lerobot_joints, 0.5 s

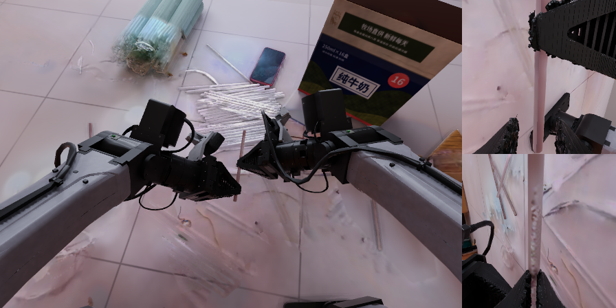R joints 8 90 55 -32 -51 30, 307 -42 123, 14 80 -58, -11 -57 -81, 6. L joints -20 91 57 -38 52 -22, 248 -16 125, -11 -80 -58, -9 -58 81, 28. Camera 119 -1 570, 43 -3 -90, -3 -100 2
{"right_j1.pos": 8.4, "right_j2.pos": 90.4, "right_j3.pos": 55.4, "right_j4.pos": -31.6, "right_j5.pos": -50.9, "right_j6.pos": 29.8, "right_grip.pos": 6, "left_j1.pos": -20.4, "left_j2.pos": 90.9, "left_j3.pos": 57.1, "left_j4.pos": -37.9, "left_j5.pos": 51.8, "left_j6.pos": -21.9, "left_grip.pos": 30}

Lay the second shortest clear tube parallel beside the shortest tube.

{"right_j1.pos": -11.9, "right_j2.pos": 89.4, "right_j3.pos": 62.1, "right_j4.pos": -64.8, "right_j5.pos": -42.4, "right_j6.pos": -2.6, "right_grip.pos": 1, "left_j1.pos": -7.7, "left_j2.pos": 99.7, "left_j3.pos": 79.6, "left_j4.pos": -67.5, "left_j5.pos": 41.4, "left_j6.pos": 9.5, "left_grip.pos": 31}
